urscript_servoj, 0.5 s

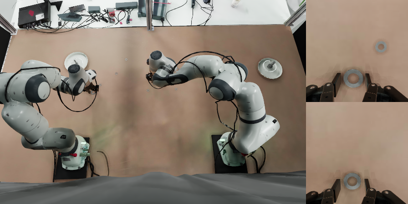R joints 34 45 15 -94 -16 137 55, 467 -28 26, -1 0 -100, 1 -100 0, 48. L joints -1 14 -9 -154 10 167 -19, 397 448 11, -1 0 -100, 1 -100 0, 48. Camera -143 -3 1309, 33 0 -95, -2 -100 -1
servoj([0.5872, 0.7781, 0.2656, -1.6413, -0.2732, 2.3892, 0.9539]) # right
rq_move(116) # right
servoj([-0.0089, 0.2405, -0.1555, -2.6812, 0.1736, 2.9178, -0.3367]) # left
rq_move(116) # left

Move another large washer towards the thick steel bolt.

servoj([0.5863, 0.7781, 0.2664, -1.6413, -0.2731, 2.3882, 0.9537]) # right
servoj([-0.0110, 0.2349, -0.1544, -2.6839, 0.1744, 2.9195, -0.3394]) # left
rq_move(144) # left
